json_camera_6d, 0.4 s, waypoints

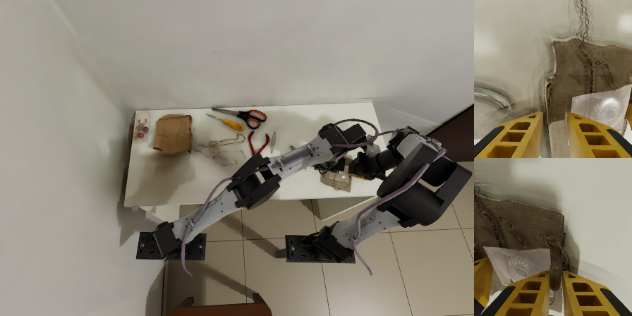R 405 51 872, -27 31 91, 92 35 15, 9. L 315 30 882, 26 31 91, 94 14 -32, 22. Camera 839, 1 -38 -92
{"right": {"position": [0.405, 0.051, 0.872], "rotation": [0.273, -0.881, 0.385, 0.923, 0.353, 0.152], "gripper": 0.009}, "left": {"position": [0.315, 0.030, 0.882], "rotation": [0.224, -0.941, 0.254, 0.938, 0.138, -0.317], "gripper": 0.022}}

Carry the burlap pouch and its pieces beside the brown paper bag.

{"right": {"position": [0.407, 0.053, 0.872], "rotation": [0.275, -0.882, 0.383, 0.924, 0.352, 0.149], "gripper": 0.004}, "left": {"position": [0.316, 0.031, 0.882], "rotation": [0.226, -0.941, 0.252, 0.938, 0.140, -0.318], "gripper": 0.022}}
